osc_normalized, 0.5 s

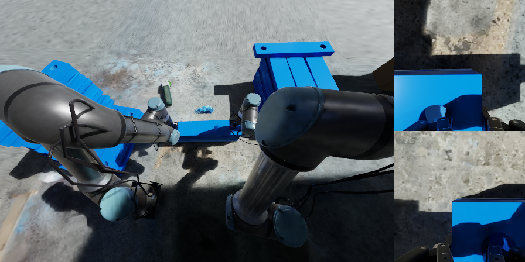R 496 -212 129, -1 1 -100, -10 99 1, 38. L 447 258 127, 0 -1 -100, -10 100 -1, 38. Camera 84 -10 968, 40 9 -91, 10 -99 -5

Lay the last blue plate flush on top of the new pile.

[-0.002, 0.004, -0.007, 0.002, 0.004, -0.001, 1.00, -0.002, -0.001, -0.002, 0.000, 0.000, 0.000, 1.00]
